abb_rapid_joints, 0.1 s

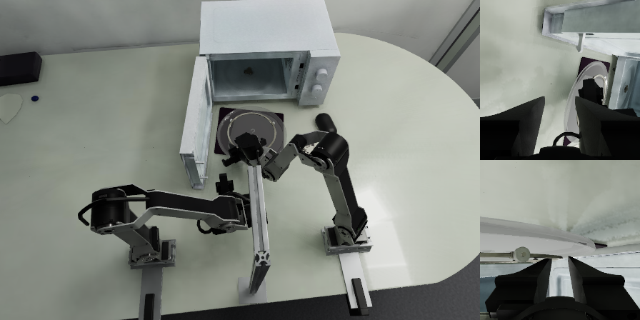R joints 46 121 45 45 14 10, 357 23 25, 74 43 -51, -49 87 3, 22. L joints -83 91 44 -39 -49 4, 161 58 87, 75 4 -66, 66 6 75, 36. Camera -187 34 916, 47 -3 -88, -8 -100 -1
T_ROB_R: MoveAbsJ [46.2,120.8,44.8,45.0,13.8,10.3], vmax, fine, tool0;
T_ROB_R: g_MoveTo 22.1;
T_ROB_L: MoveAbsJ [-83.4,91.5,44.1,-39.3,-48.7,3.9], vmax, fine, tool0;
T_ROB_L: g_MoveTo 35.5;

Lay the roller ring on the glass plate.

T_ROB_R: g_MoveTo 23.4;
T_ROB_L: g_MoveTo 35.8;
